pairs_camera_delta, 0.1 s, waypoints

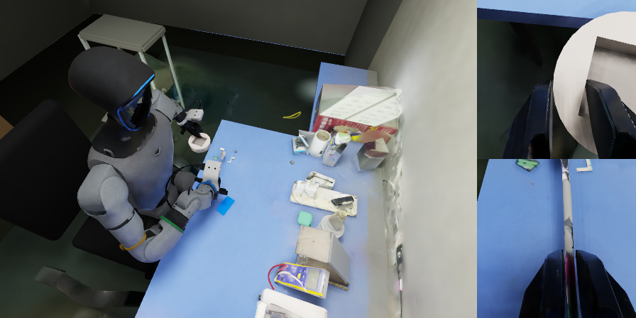R -78 71 852, 17 -26 95, 98 17 -12, 8. L -161 -106 996, 59 54 60, -16 81 -56, 20. Camera 782, 1 -57 -82

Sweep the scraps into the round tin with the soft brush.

R: position x=-5 y=+2 z=+2 rotation rx=-0.4 ry=-0.2 rz=+0.4 grip=-8 | L: position x=-5 y=+9 z=+5 rotation rx=+0.0 ry=-1.2 rz=+0.4 grip=-20
